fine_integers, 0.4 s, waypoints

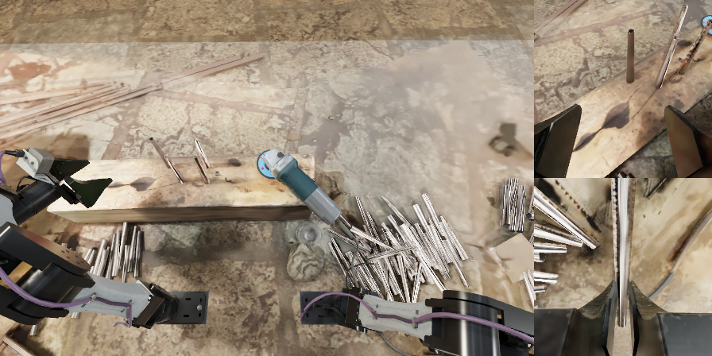R -52 -482 -87, 10 -46 -88, -90 -42 11, 12. L 312 398 206, 80 -56 -21, -57 -82 0, 86. Camera 11 -44 808, 42 1 -91, 0 -100 -1
-5159,-48171,-8696,23393,-14498,4834,1226,31165,39822,20565,20882,-6526,16824,8618

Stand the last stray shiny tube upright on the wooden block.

368,-45394,-900,24934,-8765,1672,0,31170,39821,20586,20877,-6547,16848,8700
